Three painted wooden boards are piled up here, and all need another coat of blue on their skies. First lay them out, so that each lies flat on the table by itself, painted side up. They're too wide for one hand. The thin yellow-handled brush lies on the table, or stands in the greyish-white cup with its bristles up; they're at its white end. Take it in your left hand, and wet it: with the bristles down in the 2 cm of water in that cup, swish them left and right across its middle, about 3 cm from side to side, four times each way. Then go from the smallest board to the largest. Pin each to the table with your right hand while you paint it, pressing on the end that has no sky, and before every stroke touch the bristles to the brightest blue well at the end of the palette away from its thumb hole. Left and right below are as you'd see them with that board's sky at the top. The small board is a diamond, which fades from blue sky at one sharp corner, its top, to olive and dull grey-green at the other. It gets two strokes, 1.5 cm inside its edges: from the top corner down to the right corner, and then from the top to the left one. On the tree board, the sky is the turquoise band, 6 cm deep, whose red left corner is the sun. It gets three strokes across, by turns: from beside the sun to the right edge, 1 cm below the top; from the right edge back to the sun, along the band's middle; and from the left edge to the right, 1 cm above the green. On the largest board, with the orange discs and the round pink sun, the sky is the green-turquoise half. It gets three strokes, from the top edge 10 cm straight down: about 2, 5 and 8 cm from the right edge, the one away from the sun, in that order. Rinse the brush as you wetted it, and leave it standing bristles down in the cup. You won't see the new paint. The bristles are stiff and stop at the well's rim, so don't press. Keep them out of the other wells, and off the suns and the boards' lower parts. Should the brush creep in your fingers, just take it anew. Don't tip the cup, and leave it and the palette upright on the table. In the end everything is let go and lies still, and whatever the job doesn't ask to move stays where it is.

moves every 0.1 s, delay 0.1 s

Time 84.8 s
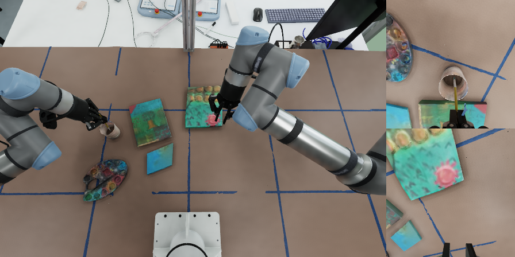C570 R533661314486591460594500466026 L417672318524597510466499594005

L498509498
L499509499500500501495
L500508499500500502495
L500507499500500503495
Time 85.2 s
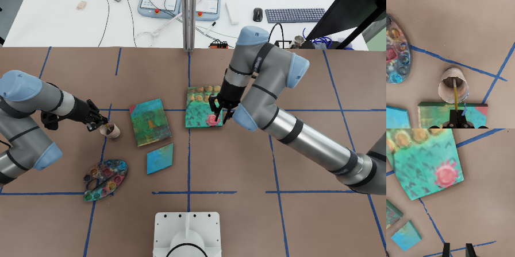C570 R533661314486591460594500466026 L416674317523597510466498594005

L501507499500500504495
L501506499500500504495
L502505499500500504495
L502505498500500504495
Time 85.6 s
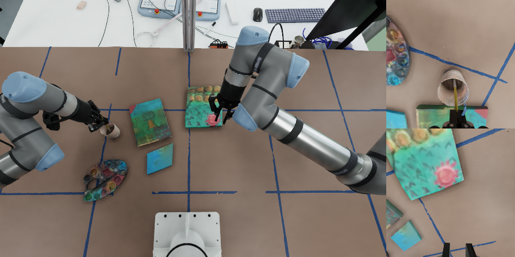C570 R533661314486591460594500466026 L416675318520597510465497594005

L502505498500500504495
L502505498500500504495
L502505499499500504495
L503504499499500503495
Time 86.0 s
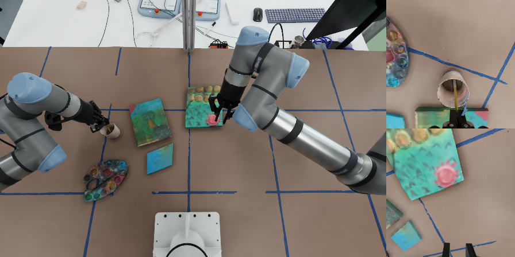C570 R533661314486591460594500466026 L417676317517598511465496594005

L503504499499500503495
L503504499500500503495
L502505499500500503495
L502504499
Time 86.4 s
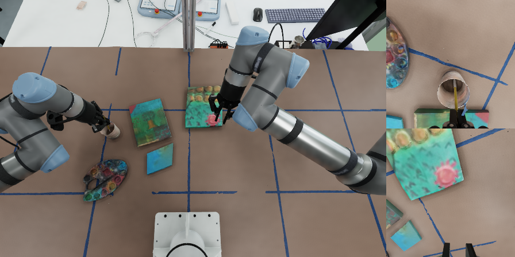C570 R533661314486591460594500466026 L417677317514598510465495594005

L501503499
L501502499
L501501498
hold
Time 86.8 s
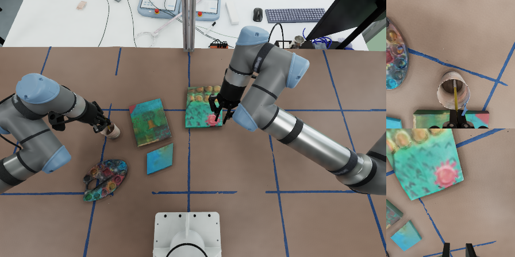C570 R533661314486591460594500466026 L417678317513599510465495594005

hold
hold
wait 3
R496502498 L500500500500500492495
R492505497499501501500 L501500501500500484495
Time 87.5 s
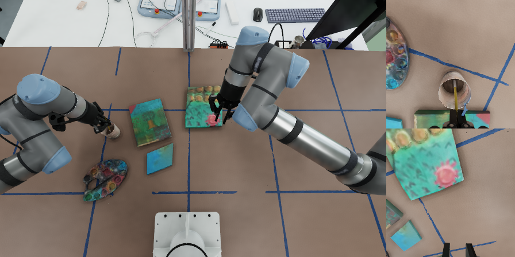C570 R533661314486591460594500466026 L418678317514599510466495594005

R488508495498502501500 L501500501500500476495
R485510495497502501500 L500500501500500471495
R483510494497503502500 L499499500500500476495
R482510494497503502500 L498499500500500483495
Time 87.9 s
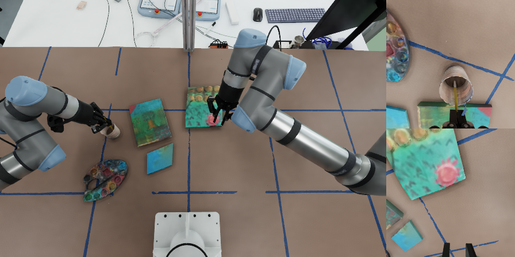C570 R531663313484590459593500464026 L419678317533594510465502594005

R482509494497503502500 L498499500500500490495
R482510494497503502500 L498499500500500495495
R482510494497503502495 L498500501500500506495
R482510494497503502495 L497501501500500516495
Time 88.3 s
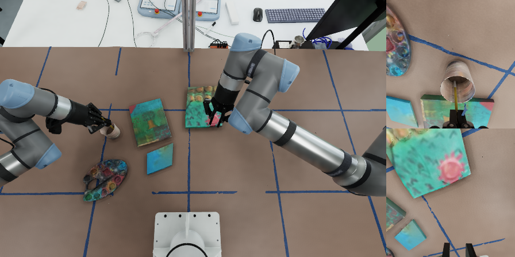C570 R527666312482589457592500462026 L419678317540591510466504594005

R482510494497503502494 L497501501500500525495
R482510494497503502490 L498500500500500530495
R481510494497503502500 L498500499500500525495
R481509493497503502500 L498499498500501518495
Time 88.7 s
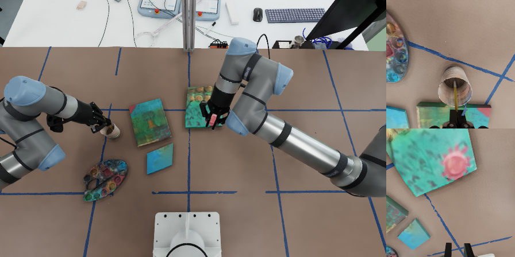C570 R523668310480587456591501460020 L418678318522597511465498594005

R481509493497503502500 L499499498500501510495
R482509493497503502500 L499499499500501505495
R482510494497502502500 L501499499500500494495
R482510494497502502500 L502499500500500485495
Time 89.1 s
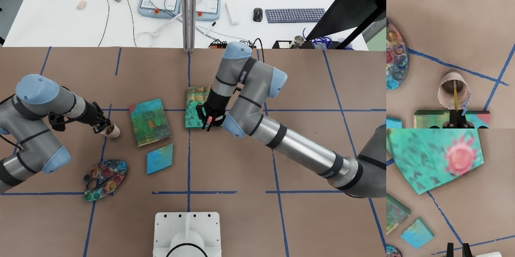C570 R519671309477586454590501457016 L417678317514599510466495594005

R482510494497502502500 L503499500500500476495
R482510494497503502500 L501499500499500471495
R482510494497503502500 L500499500499500476495
R481510494497503502500 L498499499499500483495
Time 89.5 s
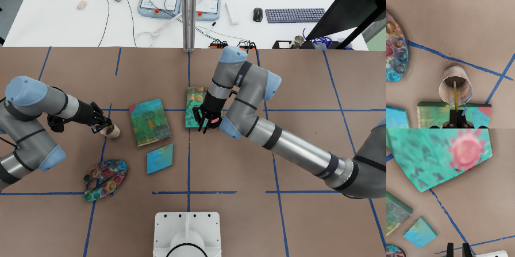C570 R516673308475585453590501456016 L419678317530595510465501594005

R481510493497503502500 L497499499500500491495
R481509493497503502500 L498499499500500495495
R482509493497503502500 L497500500500500506495
R482509494497503502500 L497500500500500516495
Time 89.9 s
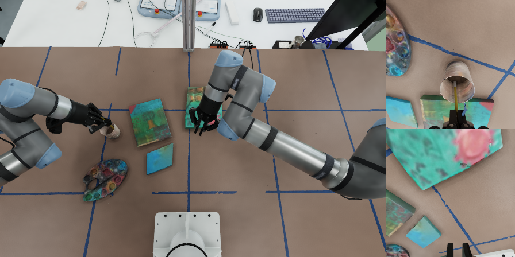C570 R511676306473583451588501453016 L419678317540591510466505594005

R482510494497503502500 L497501500500500524495
R482510494497503502500 L498500499500500530495
R482510494496503502500 L498500499500500524495
R482510494496503502500 L498499498500501517495
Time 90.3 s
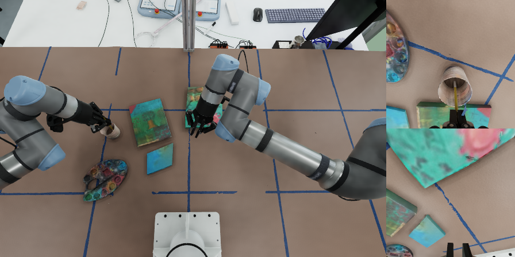C570 R508679305470581450587502451016 L418678318521597510465498594005

R482509493497503502495 L498499498500501510495
R481509493497502502495 L499499498500501505495
R481509493497502502494 L501499499500500495495
R481509493497502502490 L502499499500500485495
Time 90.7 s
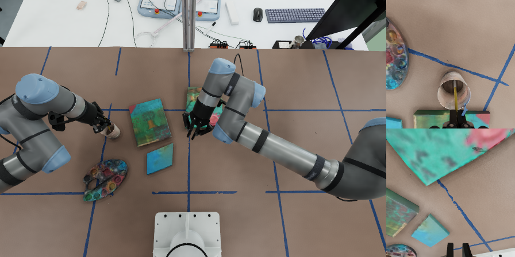C570 R504681303468579449586501449011 L417678317514599510466495594005

R482510494497503502500 L503498499500500476495
R482510494497503502500 L501499500500500471495
R482510494497503502500 L500499500500500476495
R482509494497503502500 L499499499500500483495
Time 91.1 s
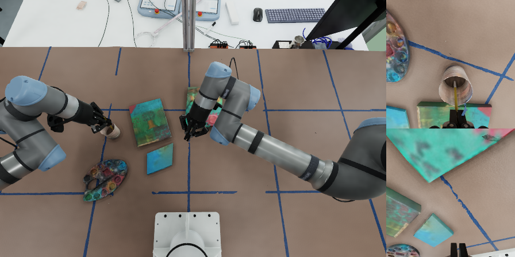C570 R500684302465578447584501447006 L419678317533594511465502594005

R482509494497503502500 L498499499500500491495
R482509493497503502500 L498499499500500495495
R482509493497503502500 L497500499500500506495
R481510493497503502500 L497500500500500516495
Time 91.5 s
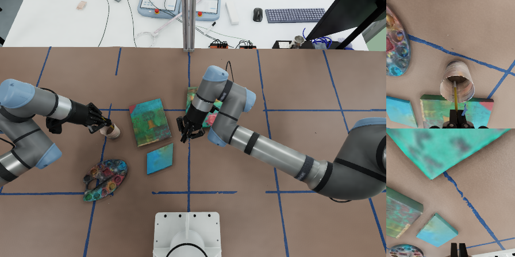C570 R496687300463576447583501444006 L419678317540591511466504594005

R481510493497503502500 L496501500500500524495
R481510494497503502500 L498500499500500530495
R482509494497503502500 L498500499500500524495
R482509494496502502500 L498499498499501517495
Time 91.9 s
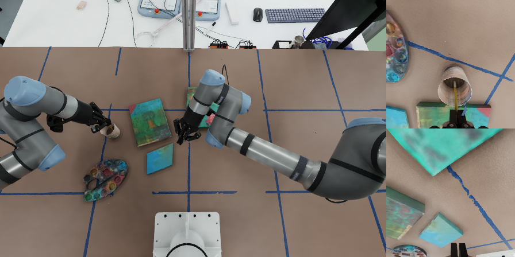C570 R493689299461574446582501442006 L418678318524596511465499594005

R482509494496502502500 L498499498499501510495
R482509493497502502500 L499499498499501505495
R482509493497503502500 L501499499500500495495
R482509493497503502500 L502499499500500485495
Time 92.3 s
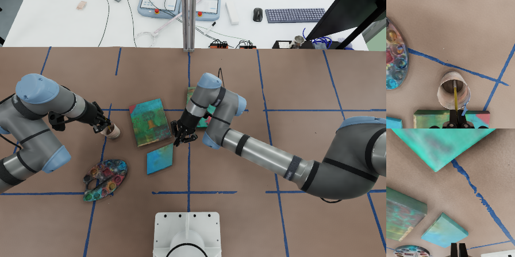C570 R488692298458572445580501440006 L417678317514599510466495594005

R482509493497503502500 L503499499500500476495
R482509494497503502500 L501499500500500471495
R482509494497503502495 L500499499500500476495
R481509494497503502495 L498499499500500483495
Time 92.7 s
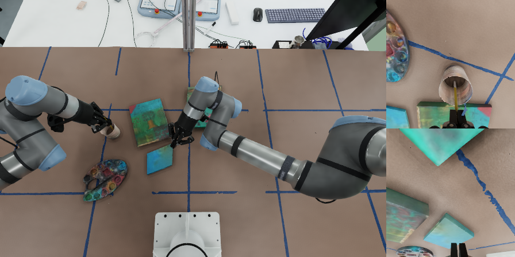C570 R484695296456570444579500438006 L419678318533594510465502594005

R481509493497503502494 L497499498500500490495
R481509493497503502494 L498499499500500495495
R486507495497502502500 L497500499500500506495
R490504496 L497500500500500516495
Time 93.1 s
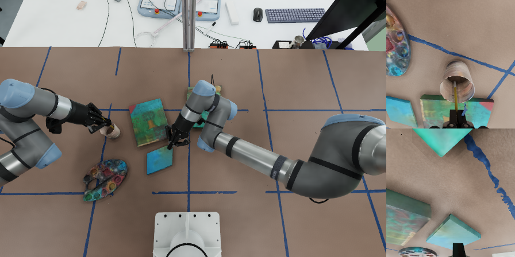C570 R480697295453568443577500436000 L419678317540591510466504594005

R493502498 L497500500500500525495
R496500498 L498500499500500530495
R497499499 L498500498500501524495
R497498499 L498499498500501517495
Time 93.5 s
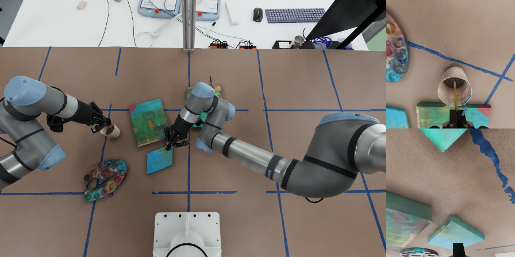C570 R479698294452567443577500436000 L418678318521597511465497594005

R498498499 L498499498500501510495
R498499499 L499499498500500505495
L501493499
L502487500499500501495
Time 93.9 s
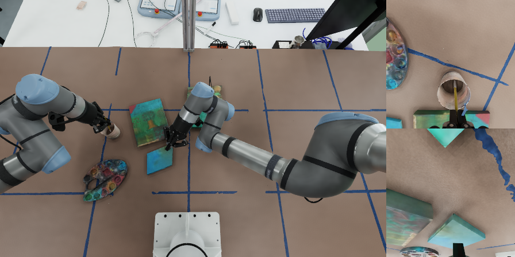C570 R479698294452567443577500436000 L417678317513599510465495594005

L503482500
L503478501499500499495
L503476501
L503475501499500498495
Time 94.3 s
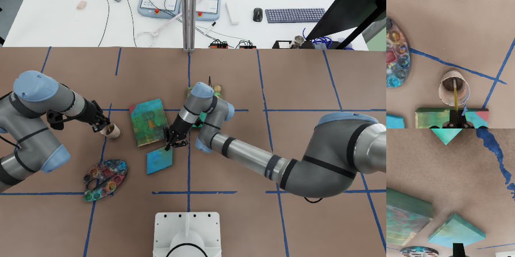C570 R479698294452567443577500436000 L418674317513599510465495594005

L504474501
L503478501
L503478501499500498495
L503478501
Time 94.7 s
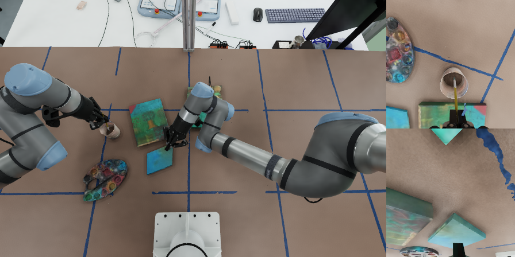C570 R479698294452567443577500436000 L419669317514599509465496594005

L503477501498500498495
L503475502
L503475502
L503474502499500498495
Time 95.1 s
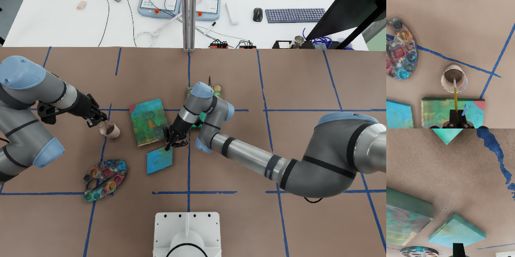C570 R479698294452567443577500436000 L419663318516598508465498594005

L503474501
L503478501
L505484495499500500495
L508491490
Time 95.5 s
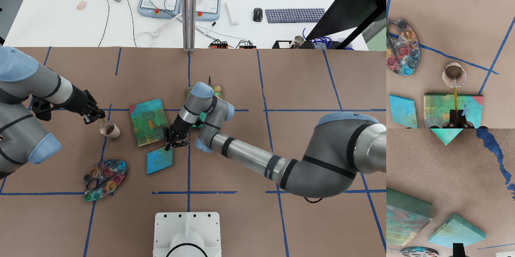C570 R479698294452567443577500436000 L420657318517598507465499594005

L510495485498500502495
L512499482498500503495
L512500480498500503495
L512501479499500504495
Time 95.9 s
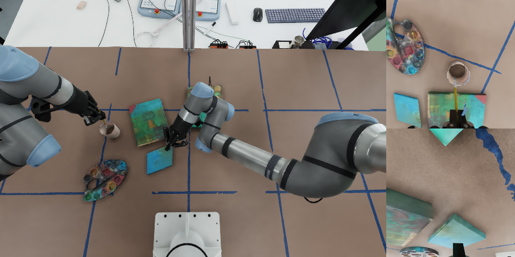C570 R479698294452567443577500436000 L422656314515599506465500594005

L512501480499500503495
L510501483
L510501484499500503495
L509500485
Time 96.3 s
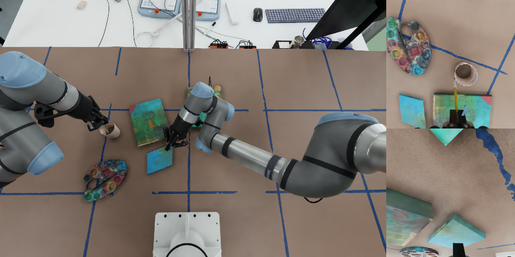C570 R479698294452567443577500436000 L425657310512599505465500594005

L508500486
L508500487499500502495
L507500488
L507501489499500502495
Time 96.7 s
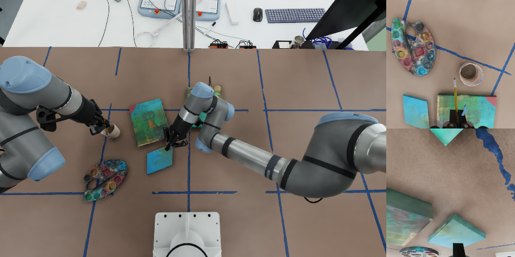C570 R479698294452567443577500436000 L427657307510599504465500594005

L506501490
L506501491
L505500492499500502495
L505500492
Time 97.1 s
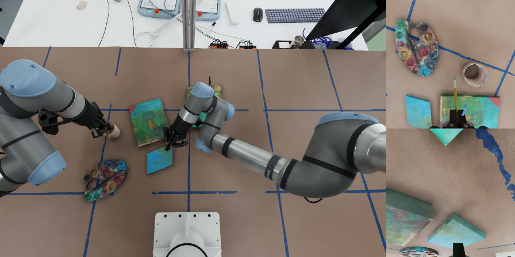C570 R479698294452567443577500436000 L428657304509600504465500594005

L504500493
L504500494
L504500494
L503500495
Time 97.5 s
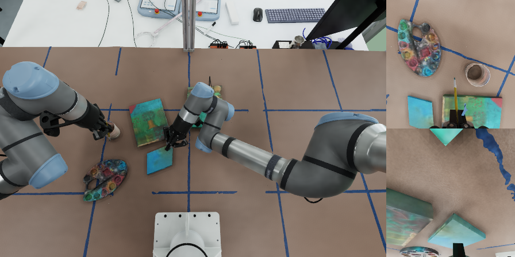C570 R479698294452567443577500436000 L429657303508600503465500594005

L503500495
L503500496
L502500496500500501495
L502500496
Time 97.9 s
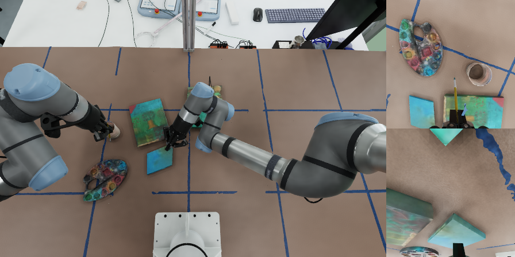C570 R479698294452567443577500436000 L430657302508600503465500594005

L502500496
L503500496
L503500496
L503500496
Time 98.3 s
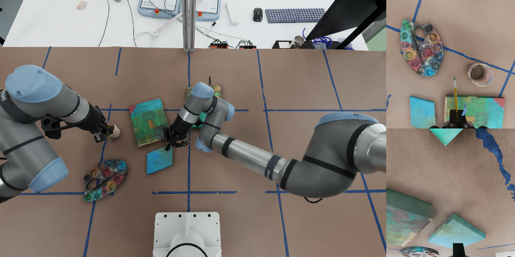C570 R479698294452567443577500436000 L430657301507600503465500594005

L503500496499500501495
L502500496
L502500497
L501500498
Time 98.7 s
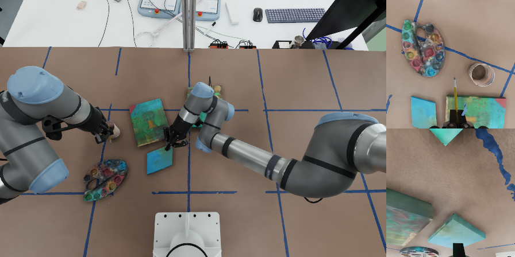C570 R479698294452567443577500436000 L431657300506600502465500594005

hold
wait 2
R500502501 L503504497499497501495
R499504501 L504509494498493503495
R499506501 L506514492497489505495
